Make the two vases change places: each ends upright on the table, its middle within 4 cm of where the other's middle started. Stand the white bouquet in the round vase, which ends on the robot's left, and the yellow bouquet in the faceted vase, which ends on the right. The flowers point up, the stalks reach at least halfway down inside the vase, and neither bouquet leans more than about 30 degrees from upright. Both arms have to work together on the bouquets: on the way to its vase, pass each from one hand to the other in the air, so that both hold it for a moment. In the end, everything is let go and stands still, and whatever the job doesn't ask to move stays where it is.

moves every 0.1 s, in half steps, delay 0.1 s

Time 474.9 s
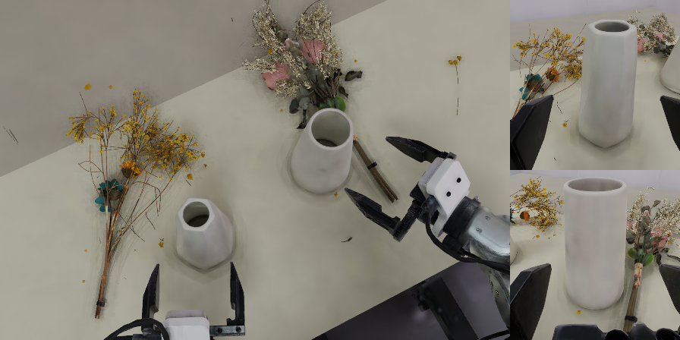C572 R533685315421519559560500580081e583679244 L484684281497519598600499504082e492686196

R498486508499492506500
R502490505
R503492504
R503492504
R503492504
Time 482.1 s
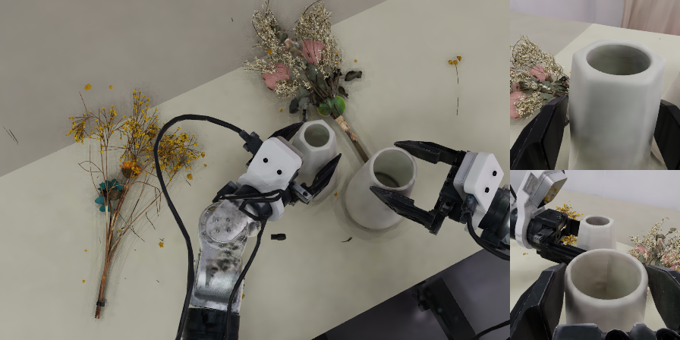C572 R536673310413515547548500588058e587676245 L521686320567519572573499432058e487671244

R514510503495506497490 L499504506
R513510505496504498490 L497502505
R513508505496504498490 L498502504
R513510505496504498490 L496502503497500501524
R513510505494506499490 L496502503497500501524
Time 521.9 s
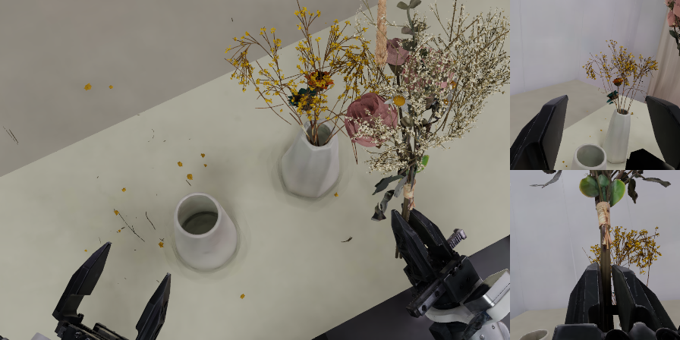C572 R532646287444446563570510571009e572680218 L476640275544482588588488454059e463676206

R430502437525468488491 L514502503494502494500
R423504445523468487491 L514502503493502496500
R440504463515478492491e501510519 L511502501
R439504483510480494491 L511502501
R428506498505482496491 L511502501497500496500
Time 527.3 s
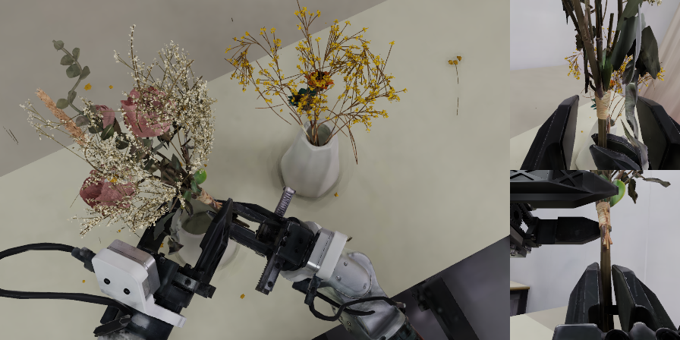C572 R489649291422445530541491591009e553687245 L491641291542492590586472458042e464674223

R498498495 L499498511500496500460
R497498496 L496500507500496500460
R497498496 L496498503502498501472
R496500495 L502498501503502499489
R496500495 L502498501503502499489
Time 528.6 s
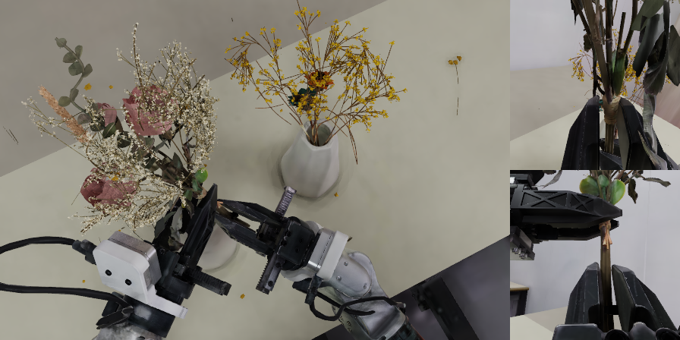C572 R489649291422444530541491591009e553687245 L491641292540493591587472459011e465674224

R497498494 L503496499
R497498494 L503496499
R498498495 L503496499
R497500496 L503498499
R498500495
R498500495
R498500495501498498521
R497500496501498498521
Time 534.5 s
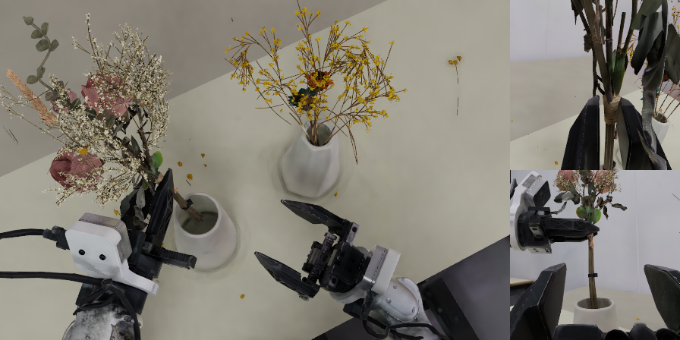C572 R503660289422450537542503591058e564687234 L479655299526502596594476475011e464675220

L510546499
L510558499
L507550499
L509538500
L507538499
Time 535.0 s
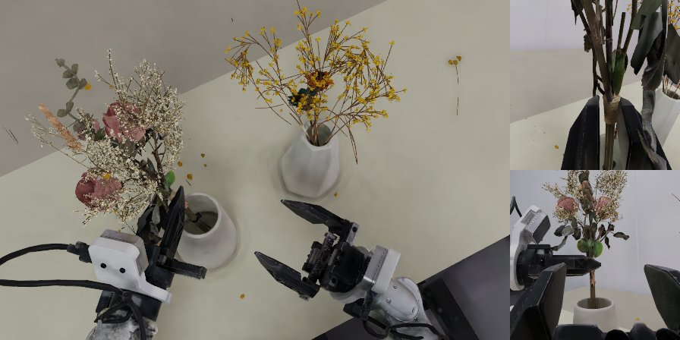C572 R503660289422450537542503591058e564687234 L480664299526501597594477475011e468679215

L507540499
L505526498
L505510498
L505504498
L505500498500500500540
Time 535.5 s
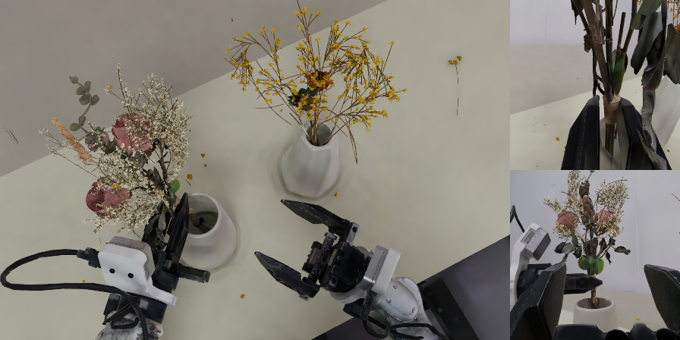C572 R503660289422450537542503591058e564687234 L481670299526501597594478475015e470681213

L505500498501500498540
L505500498501500498540
L505498498501502498520
L505498498500502500507
L505500498
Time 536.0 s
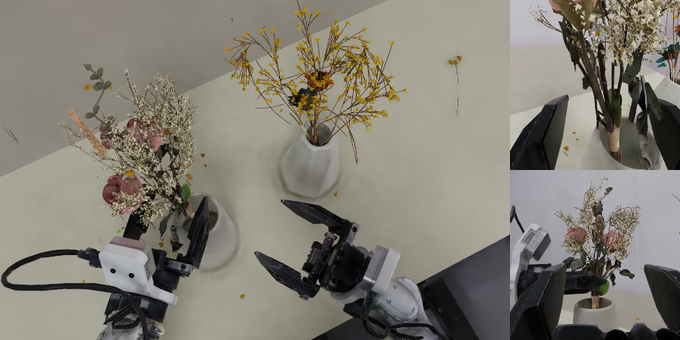C572 R503660289422450537542503591058e564687234 L481670299526501597594478475059e470681213

L504500497
L504500497
L499500477
L493500455
L486494433
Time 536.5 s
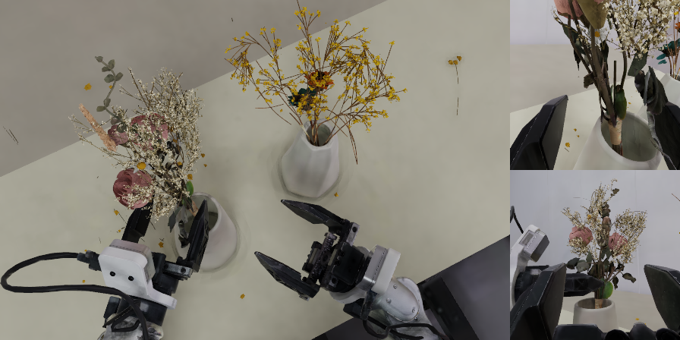C572 R503660289422450537542503591058e564687234 L479672295525503597595478476059e470681209

L490488431
L490486438
L496484461
L497486469
L497490469
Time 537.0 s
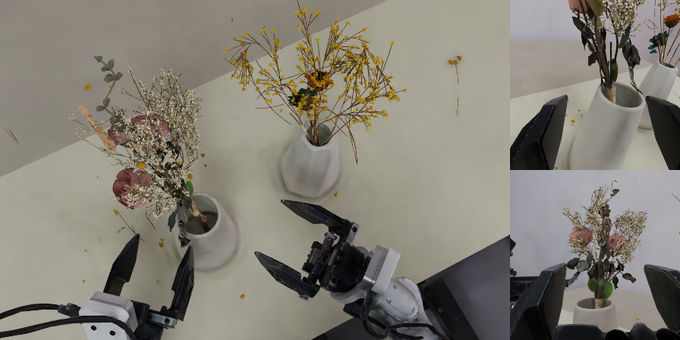C572 R503660289422450537542503591058e564687234 L477671284526502597594478475059e470680198

L496494466
L497492471
L497494476
L498494478
L500496479
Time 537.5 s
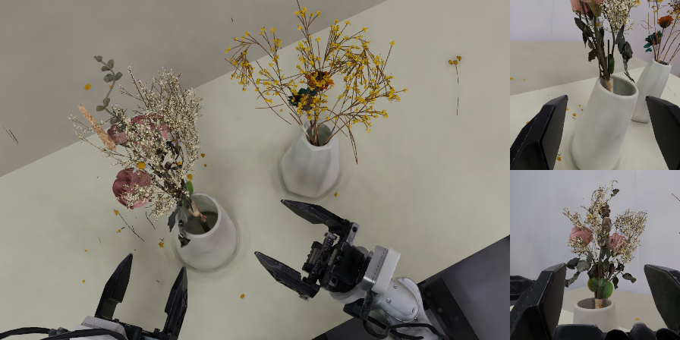C572 R503660289422450537542503591058e564687234 L475670279526501597594478475059e471679193

L500496479
L500496479
L500496487
L502496492
L503496495
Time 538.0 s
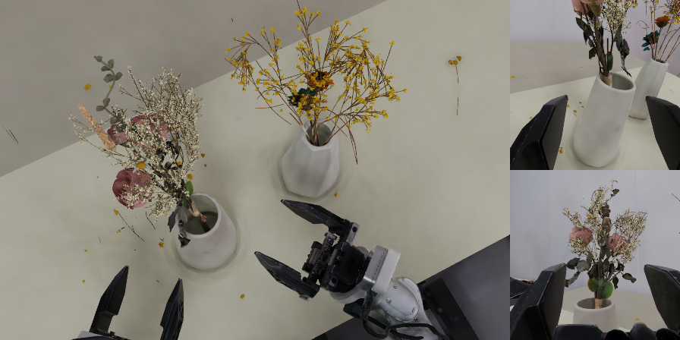C572 R503660289422450537542503591058e564687234 L474670276525501597594478475059e471678190

L503498495
L503498495
L503498495
L503500495
L503500495
L505500496
L502500496
L502500496
L503500495
L505500496
L504500497
L504500497
L502500496
L503500495
L503500495
L502500496
L502500496
L502500496
L503500495
L503500495
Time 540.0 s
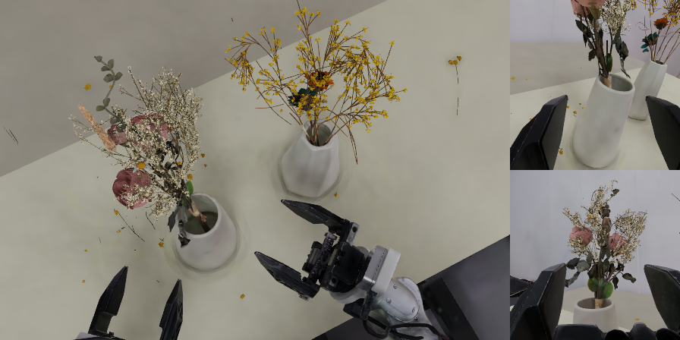C572 R503660289422450537542503591058e564687234 L474670276526500597594478475059e471678190

done
